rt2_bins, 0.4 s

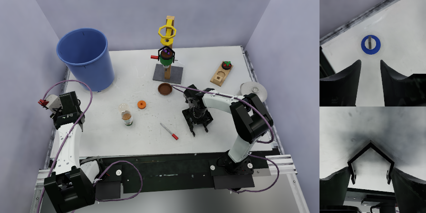R 211 -182 13, -1 0 -100, 28 -96 0, 75. L 227 438 140, 39 66 -65, 86 -52 -1, 35. Camera -158 35 957, 47 -2 -88, -5 -100 0

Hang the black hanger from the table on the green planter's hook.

0 130 129 131 129 127 128 158 128 128 128 128 128 128 157
